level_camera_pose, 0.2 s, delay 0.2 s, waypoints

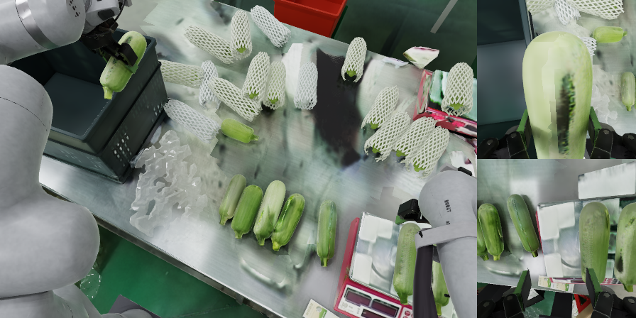R 437 748 214, -12 99 9, 90 15 -41, 72. L -308 594 608, 16 97 21, 90 -5 -43, 68. Camera 1032, 0 88 48, 100 0 0
R609687303488599509590515459072 L423648402516597521590495457068

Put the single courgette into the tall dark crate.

R623703296500600500592500461072 L389654416494595532593518467028
